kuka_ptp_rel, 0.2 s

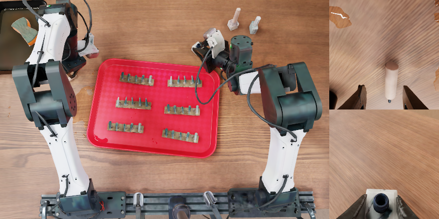R joints 9 128 58 41 -31 -15, 495 -95 27, 68 61 -41, 66 -75 0, 27. L joints 5 137 115 -77 -17 54, 420 335 39, -18 26 -95, -77 -63 -3, 37. Camera 20 34 891, 29 -1 -96, -3 -100 0

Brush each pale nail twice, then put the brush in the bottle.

R: GRIP(0.0)
L: PTP_REL {A1 0.16, A2 0.05, A3 -0.76, A4 0.92, A5 -0.01, A6 0.06}
L: GRIP(37.6)
